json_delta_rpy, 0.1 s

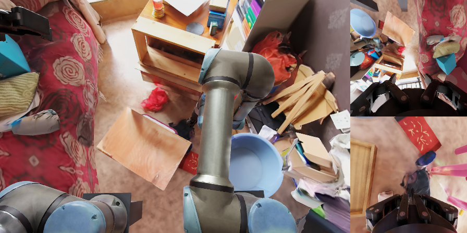R 485 -118 71, -14 23 -96, -39 88 27, 9. L 367 283 965, 48 -2 -88, 0 100 -2, 88. Camera 66 -4 1282, 37 -1 -93, -2 -100 0

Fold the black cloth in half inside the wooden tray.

{"right": {"position": {"x": 1.2, "y": -0.3, "z": 10.4}, "grip": 0.00}}
